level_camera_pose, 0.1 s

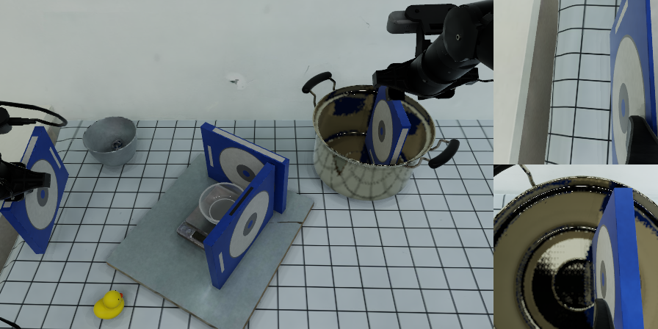R 246 405 514, -1 82 57, 100 0 1, 44. L -365 463 382, -8 82 56, 100 6 4, 15. Camera 620, -2 75 67, 100 3 0
R562601378499582557600500501044 L409616346492582556600506504015

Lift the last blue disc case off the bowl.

L409616343494584554600502508000
